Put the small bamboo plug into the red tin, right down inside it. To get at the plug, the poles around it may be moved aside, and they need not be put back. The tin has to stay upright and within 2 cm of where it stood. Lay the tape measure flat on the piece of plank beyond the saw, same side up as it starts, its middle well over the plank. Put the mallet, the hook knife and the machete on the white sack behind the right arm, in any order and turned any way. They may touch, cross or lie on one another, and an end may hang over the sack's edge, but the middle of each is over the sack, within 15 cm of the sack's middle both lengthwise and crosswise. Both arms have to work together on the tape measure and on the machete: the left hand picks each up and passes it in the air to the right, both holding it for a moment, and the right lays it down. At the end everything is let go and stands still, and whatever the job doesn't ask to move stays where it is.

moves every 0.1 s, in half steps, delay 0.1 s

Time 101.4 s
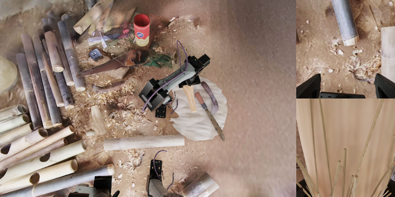C574 R562704328517598497597484516069 L449674199475597501504500600061

R527584484502514489490
R528582496504508489490
R528572506503502487490
R531562510503500487490
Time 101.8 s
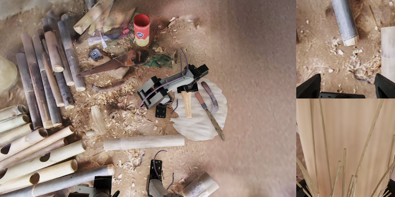C574 R563716321515599493599485504069 L449674199475597501504500600061

R528548508504500489490
R524540507502500489490
R520528506502500491490
R515522505501500494490
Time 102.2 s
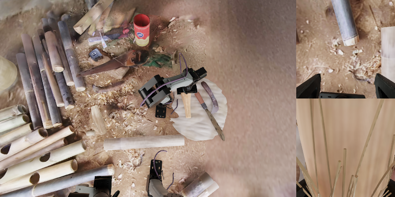C574 R564723322518598495598482503069 L449674199475597501504500600061

R513516503499500494514
R511514502
R508514500
R504516499500500498488
